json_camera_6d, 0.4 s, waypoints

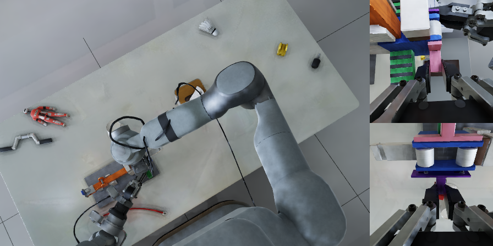R -179 86 1252, -12 5 99, -86 49 -13, 12. L -138 160 1236, 50 -84 23, -2 -28 -96, 16. Camera 1365, 0 -24 -97
{"right": {"position": [-0.179, 0.086, 1.252], "rotation": [0.493, 0.870, 0.018, -0.862, 0.491, -0.126], "gripper": 0.012}, "left": {"position": [-0.138, 0.160, 1.236], "rotation": [-0.867, -0.473, 0.155, -0.021, -0.276, -0.961], "gripper": 0.016}}

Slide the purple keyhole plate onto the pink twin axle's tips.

{"right": {"position": [-0.178, 0.090, 1.252], "rotation": [0.493, 0.870, 0.017, -0.862, 0.491, -0.126], "gripper": 0.000}, "left": {"position": [-0.138, 0.160, 1.236], "rotation": [-0.867, -0.473, 0.155, -0.021, -0.277, -0.961], "gripper": 0.000}}
